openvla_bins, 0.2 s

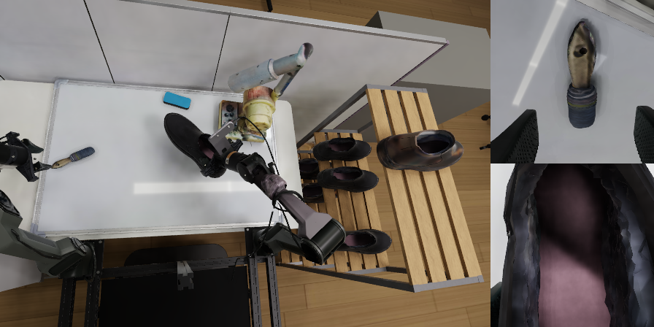R -113 -34 892, -58 -19 79, 69 -64 36, 76. L -658 -14 862, 9 9 99, -51 -85 12, 55. Camera 1057, 24 -29 -93

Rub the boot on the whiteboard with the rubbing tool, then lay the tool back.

93 143 129 136 119 91 88 128 128 128 128 128 128 139
